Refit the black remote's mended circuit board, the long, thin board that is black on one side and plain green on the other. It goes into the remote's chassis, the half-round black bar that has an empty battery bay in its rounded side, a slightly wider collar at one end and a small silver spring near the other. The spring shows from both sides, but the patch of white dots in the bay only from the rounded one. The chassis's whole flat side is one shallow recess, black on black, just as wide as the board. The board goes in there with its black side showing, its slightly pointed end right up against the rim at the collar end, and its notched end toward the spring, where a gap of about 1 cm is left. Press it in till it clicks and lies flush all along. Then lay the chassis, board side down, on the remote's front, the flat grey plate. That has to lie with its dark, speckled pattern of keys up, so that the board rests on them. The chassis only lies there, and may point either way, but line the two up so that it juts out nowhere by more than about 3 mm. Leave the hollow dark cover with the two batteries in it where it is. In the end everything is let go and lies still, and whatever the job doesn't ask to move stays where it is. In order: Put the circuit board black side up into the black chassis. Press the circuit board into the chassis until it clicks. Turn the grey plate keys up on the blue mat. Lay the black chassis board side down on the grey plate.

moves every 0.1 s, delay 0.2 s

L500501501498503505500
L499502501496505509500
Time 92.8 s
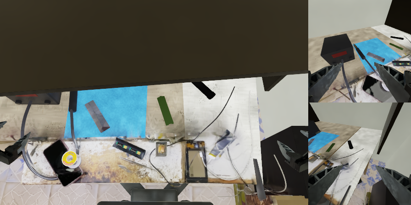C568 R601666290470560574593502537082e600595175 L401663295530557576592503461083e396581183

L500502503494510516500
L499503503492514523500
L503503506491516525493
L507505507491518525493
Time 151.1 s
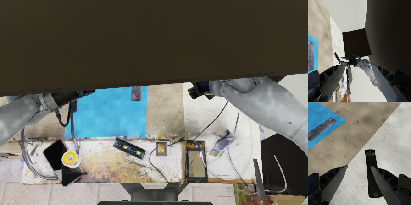C568 R542701349468586539578501562056e603620263 L465655334592497539504402481061e388613247

R509515500
R499510498
R498502500
hold
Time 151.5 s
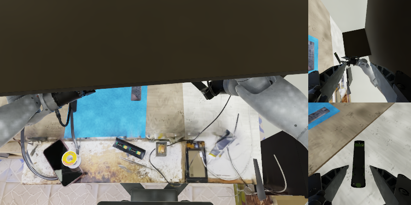C568 R552705350467587538575500567053e604620261 L465655334592497539504402481061e388613247

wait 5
R496503505
R492508510
R488510511
R488510511
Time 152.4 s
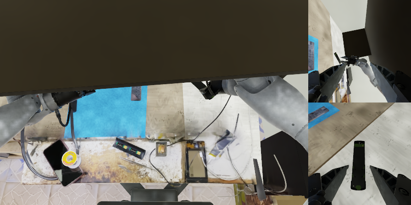C568 R550706352467587537575500567053e603622262 L465655334592497539504402481061e388613247

R492507507e489512503
R497506502e493511498
R498506497499500501460
R499504497499500500460
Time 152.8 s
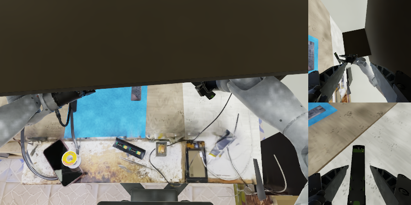C568 R547709356467586538574499567053e599625265 L465655334592497539504402481061e388613247

R500501499500500500462
R500501499500500500466
R501501499500500500466
R501501499500500500466
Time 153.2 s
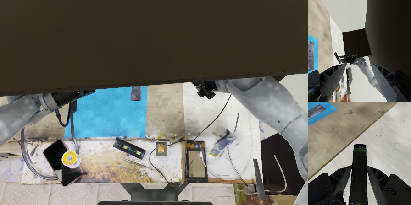C568 R547710355466586537574500567034e598626264 L465655334592497539504402481061e388613247

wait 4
R500493499
R500485499
R496474501499501503490
R493468501498502506490
R481471497495503515490
